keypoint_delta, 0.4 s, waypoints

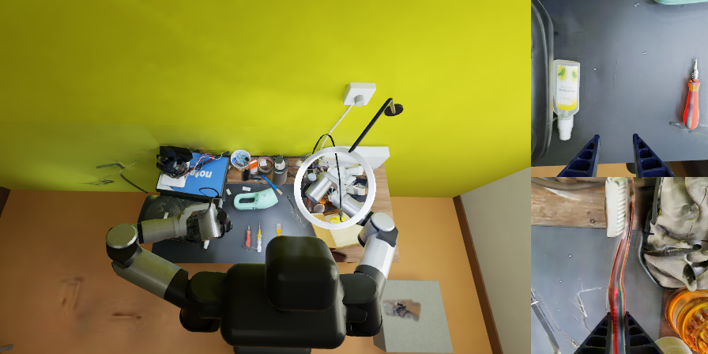R 234 1249 390, -2 96 26, 100 0 7, 11. L -186 1157 202, 0 99 14, 100 0 -2, 29. Camera 1308, 1 93 36, 100 -1 0

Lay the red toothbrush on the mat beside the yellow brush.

R409498397514506476492506473 L500500500504500500495500500
